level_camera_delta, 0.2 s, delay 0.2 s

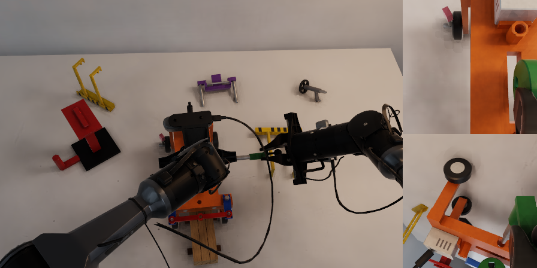R 142 683 384, -66 71 22, 9 37 -92, 14. L -11 660 363, -6 85 53, 99 1 10, 12. Camera 813, 0 84 54, 100 0 0

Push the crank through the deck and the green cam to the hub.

R500500500500500500486 L499508499499499501488
